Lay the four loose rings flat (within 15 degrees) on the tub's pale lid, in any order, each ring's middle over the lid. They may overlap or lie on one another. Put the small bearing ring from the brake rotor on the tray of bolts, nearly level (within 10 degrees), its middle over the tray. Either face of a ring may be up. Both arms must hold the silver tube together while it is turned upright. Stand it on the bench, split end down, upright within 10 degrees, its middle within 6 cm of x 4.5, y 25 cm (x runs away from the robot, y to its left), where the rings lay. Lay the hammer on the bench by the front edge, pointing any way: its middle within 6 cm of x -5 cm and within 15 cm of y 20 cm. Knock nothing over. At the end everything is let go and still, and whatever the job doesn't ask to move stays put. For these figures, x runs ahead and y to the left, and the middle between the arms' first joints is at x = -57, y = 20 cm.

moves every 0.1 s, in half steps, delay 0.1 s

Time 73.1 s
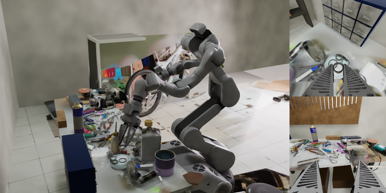C520 R488670767414541470467500594118e648617800 L468688574469581450412497548029e560641657

L489526494509504493500e482470479
L491520497506504494500e484474486
L489512502506504496500
L494512500505502498500
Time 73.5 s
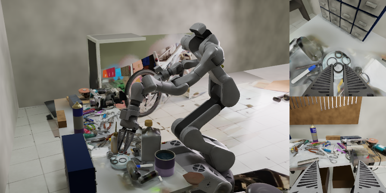C520 R488670767414541470467500594118e648617800 L467694573473585456413499550029e557635652

L496510499503502497500
L494508498
L494506498503502499500
L494506498
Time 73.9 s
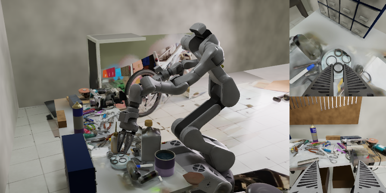C520 R488670767414541470467500594118e648617800 L467698573475587458414500551029e556633650

L494504498503502499500
L494502498
L495496496
L494496498
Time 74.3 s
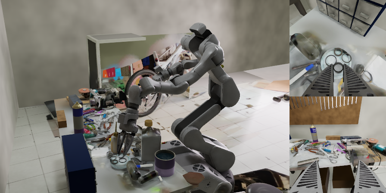C520 R488670767414541470467500594118e648617800 L467699572475588460415500552029e556632648

L494496500
L496496501
L496494499
L496496501
L496498501
hold
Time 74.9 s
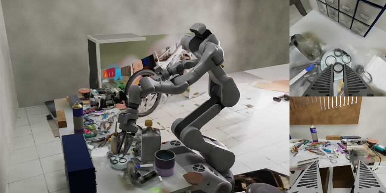C520 R488670767414541470467500594118e648617800 L466699572475588460415500552029e556632648

hold
hold
hold
R495504490504494499500 L500500500502500501514
R489510479509486499500 L500500500502500501507
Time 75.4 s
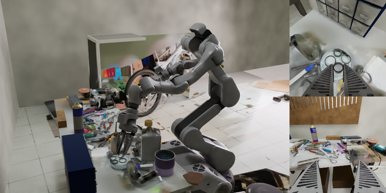C520 R488670767414542469467500594118e647618801 L466699572475588460415499552031e556632648

R478514466516476497493 L503478503494498504500
R473518456520470497493 L504456508488498509500
R473514456518472496491 L506446517485500512500
R474510461518474498495 L508442518484498515500
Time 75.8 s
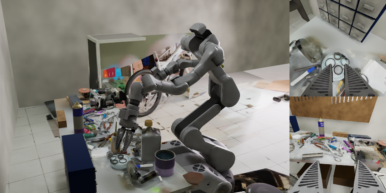C520 R485675760422548461451492587110e638630809 L466691572471584454414498551036e557636653

R477508464515478499500 L511444517484498513500
R473512458518474498494 L514454531481500517500
R468518454522468497494 L517458542477502522500
R461522450522468497492 L522492551477508522500
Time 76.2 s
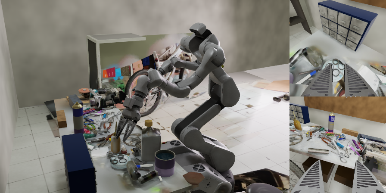C520 R481678751431555453436484575102e620643818 L466677577460572443415494552036e564646663

R459522444522468497495 L523516553478514520500
R472512460513480498500 L525526530486510510500
R468508465515480501494 L526534533486510510500
R473522452518472496494 L518532551479514516500
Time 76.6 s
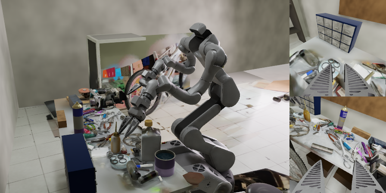C520 R474682742441563449423476559095e594652826 L468676587446557438421491560036e583658670

R473512469513480498500 L524536532486508510500
R467506473515480499494 L526534529484510509500e602518490
R473518458518472496494 L515522546477516517500e616514487
R458510463522468497492 L523532555481518517500
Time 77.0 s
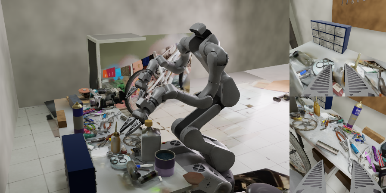C520 R471687733453570447413474542086e572651829 L468680596435542437428490569036e603664671

R455506466522468499494e350448514 L524534556486516516500
R455500477519466501494 L520524556507514515500
R456492482514464503500 L518524556526512511500
R462490482512464502494 L514512556533510510505
